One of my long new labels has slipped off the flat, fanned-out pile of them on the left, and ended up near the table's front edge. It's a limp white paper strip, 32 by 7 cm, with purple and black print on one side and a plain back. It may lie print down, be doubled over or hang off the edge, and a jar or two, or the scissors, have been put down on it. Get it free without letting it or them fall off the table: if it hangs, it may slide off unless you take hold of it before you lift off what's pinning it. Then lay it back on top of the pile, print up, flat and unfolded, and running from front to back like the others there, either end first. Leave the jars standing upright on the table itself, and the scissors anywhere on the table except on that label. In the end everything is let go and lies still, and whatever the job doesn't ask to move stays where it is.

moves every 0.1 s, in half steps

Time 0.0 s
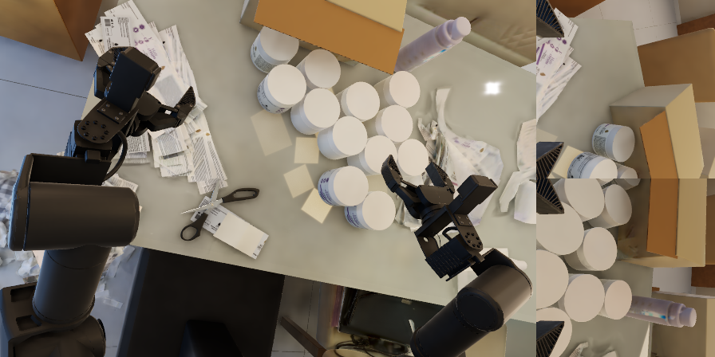C572 R638667280508559580599501489108e632658160 L506661314541555573586504449108e468655198

L510514481493502505460
L517526461485502510460
L525532449480504514460
L528532446480504514460
L524532452487506510470
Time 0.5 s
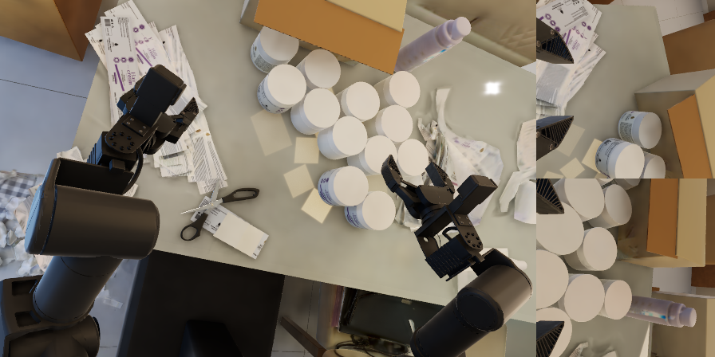C572 R638667280508559580599501489108e632658160 L511668305538567564584504446062e466653200

L512520471488502509481
L510522466483500511491e417436546
L510526455477498518500e414424560
L513532441473500519500e430428562
L518536426469502521500e447438562
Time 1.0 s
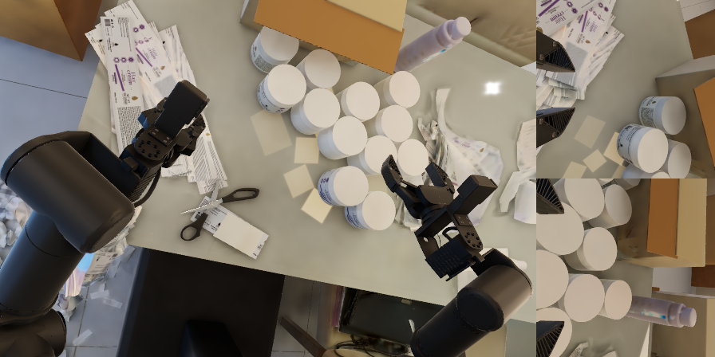C572 R638667280508559580599501489108e632658160 L517675296535576555582504443043e455645206

L521542417466502522500e456440563
L517542418468502521500e458436557
L516546421468502523500e460434557
L516550427470504523500e475442555
L516544442477504518500
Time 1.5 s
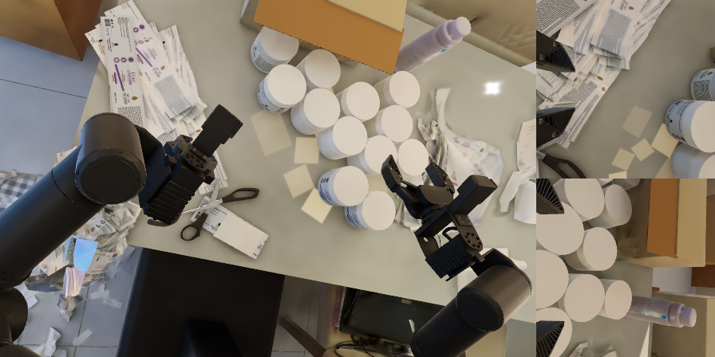C572 R638667280508559580599501489108e632658160 L523685278522591534580502440043e448633218

L521538449480504514500
L524540445478504515500e511478543
L523536450479504513500e511478543
L517538455482504514500
L519542451480504514500
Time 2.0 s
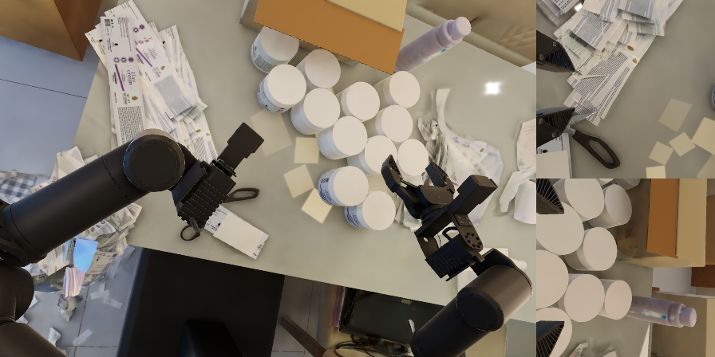C572 R638667280508559580599501489108e632658160 L528694265511598516578501438043e452630227

L525540449481506512500e529498536
L521538460487508510500e524490534
L512536471491510510500
L511532474492510507500
L510526477492508507500
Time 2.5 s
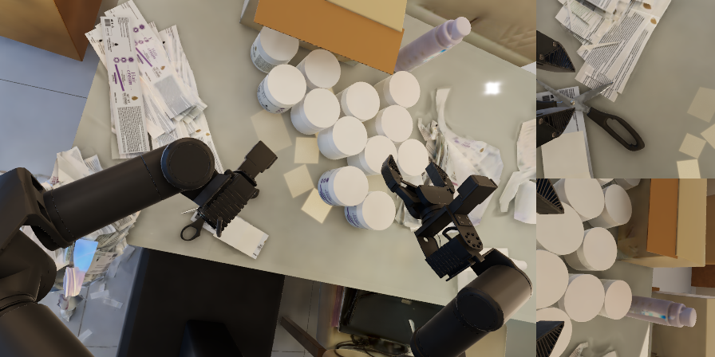C572 R638667280508559580599501489108e632658160 L532703256504600505574500432043e458631233

L507516484495506504500e510482524
L506514489497506503500e504474526
L499512498500504504500
L502514493497504503500
L503512492
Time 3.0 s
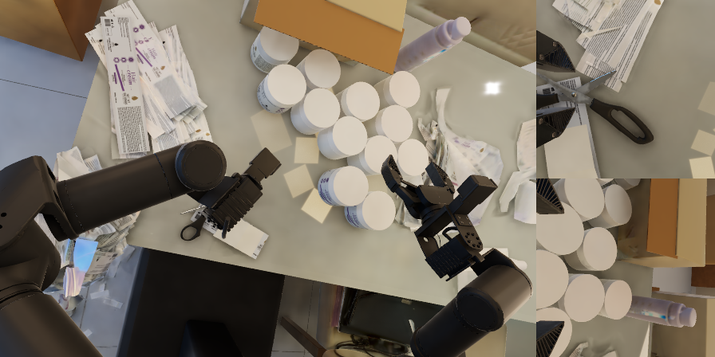C572 R638667280508559580599501489108e632658160 L533707253502600501571500429043e460629237

L503512492499504503500e506482519
L504512490499504503500e507478523
L499508498500504504500
L498504501
hold
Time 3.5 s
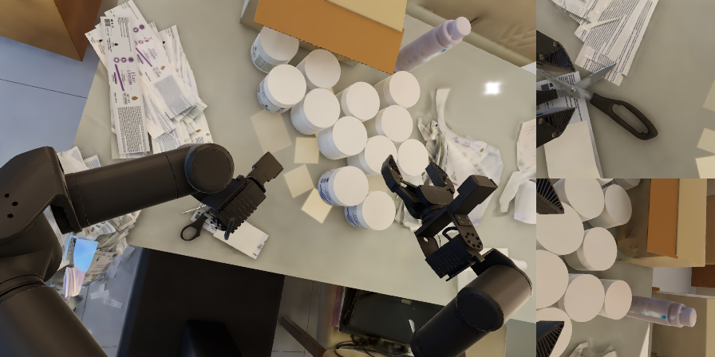C572 R638667280508559580599501489108e632658160 L534709252500600500569500428043e462627240

hold
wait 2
L499506498
L499512498
L499516498
L499516498
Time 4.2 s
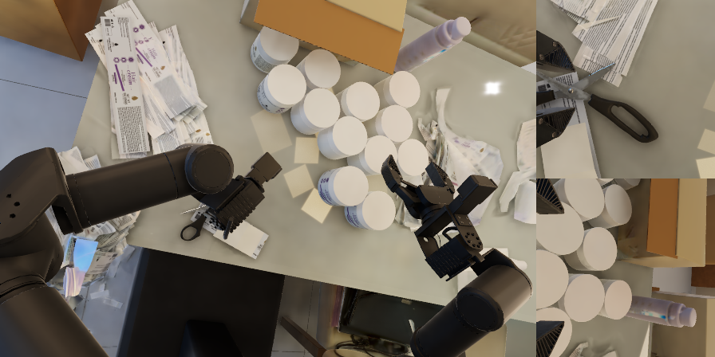C572 R638667280508559580599501489108e632658160 L534711252500600500569500428043e462627239

L499514498e498490505
L499514496e498490507
L496514501
L496514501
L497516499
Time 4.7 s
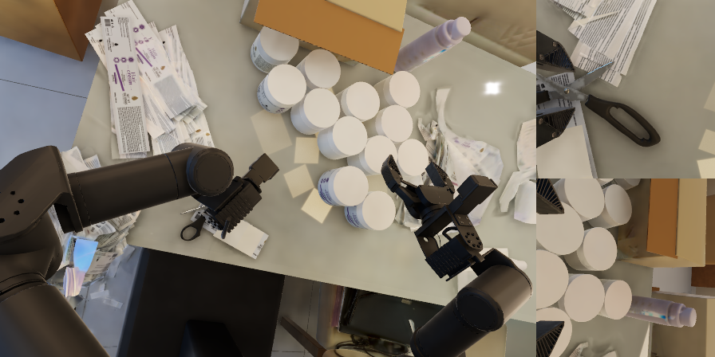C572 R638667280508559580599501489108e632658160 L534714252500600500569500427043e462626240

L499514498
L500512496
L501510497
L501510497
L499510498
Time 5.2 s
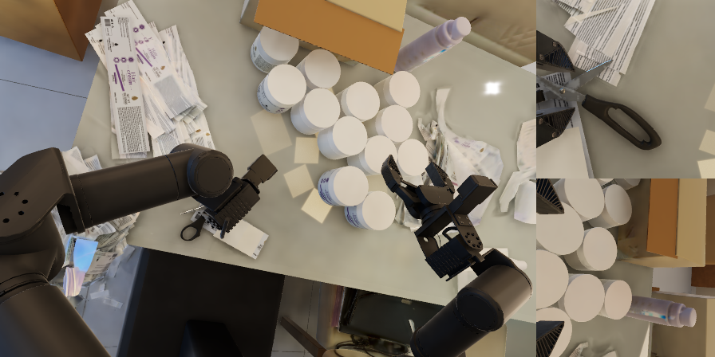C572 R638667280508559580599501489108e632658160 L534717252500600500569500427043e463628240

L499510498
L500500500
hold
hold
hold
